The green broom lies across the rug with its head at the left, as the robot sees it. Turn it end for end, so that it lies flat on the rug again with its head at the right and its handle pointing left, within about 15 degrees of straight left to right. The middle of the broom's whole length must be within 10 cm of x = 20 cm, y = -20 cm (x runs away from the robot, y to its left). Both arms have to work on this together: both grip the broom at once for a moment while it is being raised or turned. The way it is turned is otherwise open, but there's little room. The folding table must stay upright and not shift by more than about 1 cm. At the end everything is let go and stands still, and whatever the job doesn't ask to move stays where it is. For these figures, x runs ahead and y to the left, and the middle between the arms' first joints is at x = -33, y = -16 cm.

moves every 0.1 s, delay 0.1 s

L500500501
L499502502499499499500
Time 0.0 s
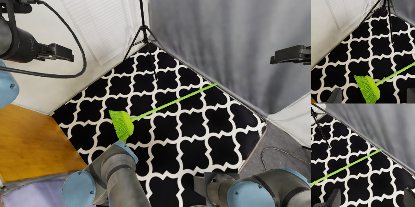C564 R593582324500585552600502496088 L423585332502587550600500496088

L497504505499497498500
L495506508498495497500
L494507512497494496500
L494511515496493495500
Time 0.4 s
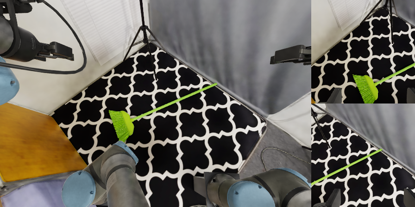C564 R593582324500585552600502496088 L422587334502587549600497501088

L493513518496492495500
L493516520495490494500
L492519523494489494500
L493522525493488493500
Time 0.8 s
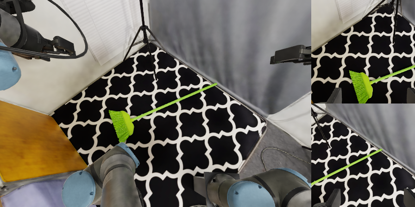C564 R593582324500585552600502496088 L419593340504590544599490512088

L494526528493487494500
L495529530492485494500
L496533532491484494500
L498537533491483494500
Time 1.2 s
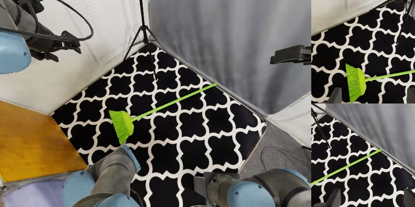C564 R593582324500585552600502496088 L417603351505593535594484531088

L500541535491483495500
L503545536491482496500
L506549536490481497500
L510554535490480498500
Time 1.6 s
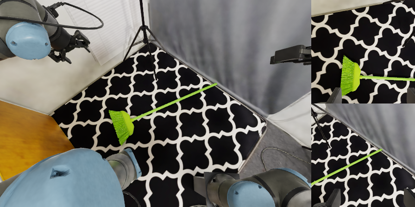C564 R593582324500585552600502496088 L417621365504597523581483556088

L513558535490480499500
L515562533490480500500
L518565531490480501500
L521568528491479502500
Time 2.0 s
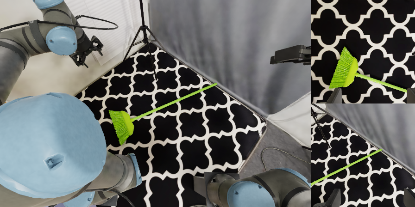C564 R593582324500585552600502496088 L423644377500599511564492577088

L525571526492479503500
L527573522492479505500
L529575518492480506500
L531577514493480507500
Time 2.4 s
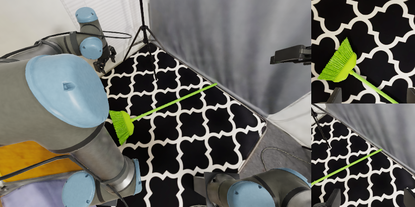C564 R593582324500585552600502496088 L432670386493600499541504591088

L532578510494480508500
L533578505495481509500
L533578500496481509500
L533578495497482510500
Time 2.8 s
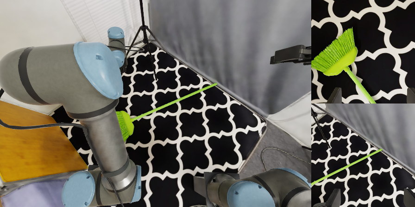C564 R593582324500585552600502496088 L443696388485598490519513597088

L532576491498483511500
L531574488499484511500
L529571485500485511500
L527569482501485511500
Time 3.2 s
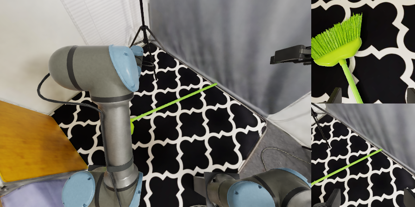C564 R593582324500585552600502496088 L455724385475595483496516599088

L525565479501486511500
L523562477502487510500
L520557476502489509500
L517553475503490509500
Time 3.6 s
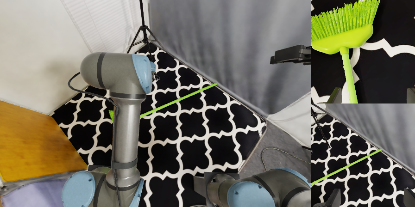C564 R593582324500585552600502496088 L465750376465591479475512596088

L515548476503491509500
L513544477503492508500
L511538479503493507500
L508533480503494506500
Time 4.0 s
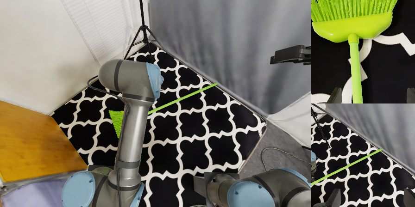C564 R593582324500585552600502496088 L469765368458588478464506593088

L507527483503495506500
L505522486502496504500
L504516491501497503500
L502509495
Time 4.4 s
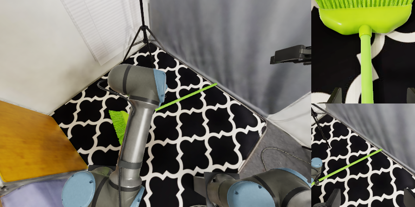C564 R593582324500585552600502496088 L472775361454586478458501591088

L501504498
hold
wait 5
L497505498
L493510497
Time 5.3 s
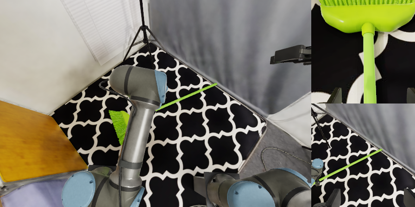C564 R593582324500585552600502496088 L472776361453586478458501591088

L492511497
L492511497501500501486
L492511497501499501486
L492511496500499500487
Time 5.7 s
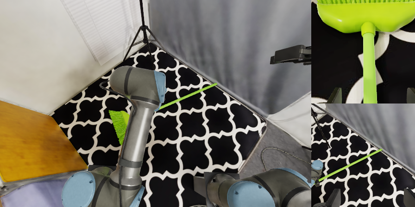C564 R593582324500585552600502496088 L469781359453585478458499591075

L492511497500500500487
L493512497500500500489
L492511497500500500488
L492510497500500500489
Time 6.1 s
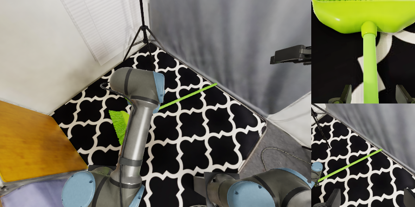C564 R593582324500585552600502496088 L467784358453585478457499590063

L492511498500500500490
L493510497500500500490
L495507499500500500495
L497505500
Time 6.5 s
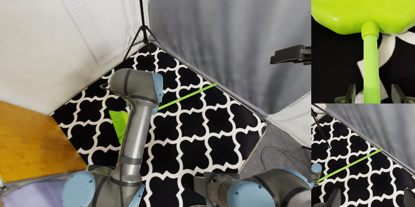C564 R593582324500585552600502496088 L464788357453585478457499590053

L497503499500500500460
L498501501500500500460
L499500501500500500460
L500499501500500500467
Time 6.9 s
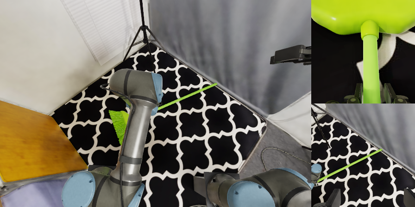C564 R593582324500585552600502496088 L464789357453585478457499590028

L500500502500500500478
L500500502500500500478
L500500502500500500478
L500499501
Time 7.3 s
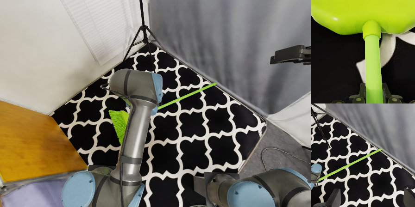C564 R593582324500585552600502496088 L464789357453585478457500590023

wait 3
L500497501
L500495500
L497490499
L495487498
L495488499
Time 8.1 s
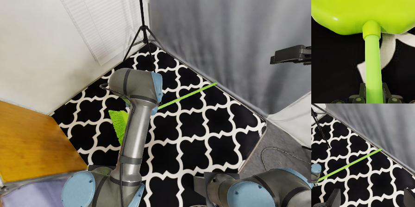C564 R593582324500585552600502496088 L463787356453585478457500590023

L493490498
L491490497500500501490
L488488496
L493492499
